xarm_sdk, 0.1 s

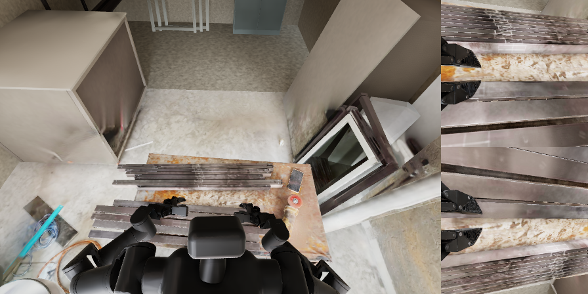R 395 -139 68, 51 34 -79, 84 -2 54, 25. L 412 196 64, 51 -35 -79, -83 2 -55, 24. Camera -85 -14 1231, 62 1 -79, 3 -100 2
right.set_servo_cartesian([394.9, -139.0, 68.4, 145.5, -17.3, 100.4])
right.set_gripper_position(194)
left.set_servo_cartesian([412.0, 195.6, 63.9, -145.0, -16.4, -102.3])
left.set_gripper_position(186)

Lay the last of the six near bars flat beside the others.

right.set_servo_cartesian([422.6, -164.0, 78.4, 144.7, -16.6, 100.7])
right.set_gripper_position(230)
left.set_servo_cartesian([437.7, 169.0, 69.2, -144.3, -16.7, -102.1])
left.set_gripper_position(188)
